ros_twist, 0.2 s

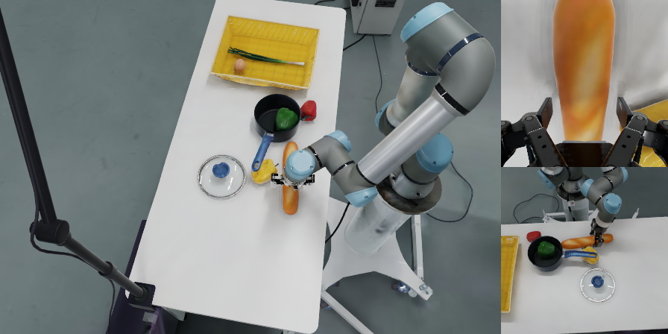R 312 291 23, 16 -20 -97, 79 62 0, 76. Camera 36 826 1266, 30 -35 -89, -76 -64 0

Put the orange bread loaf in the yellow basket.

twist: {linear: {x: 0.000, y: 0.001, z: 0.003}, angular: {x: 0.00, y: 0.00, z: -0.01}}
gripper: {position: 0.036}
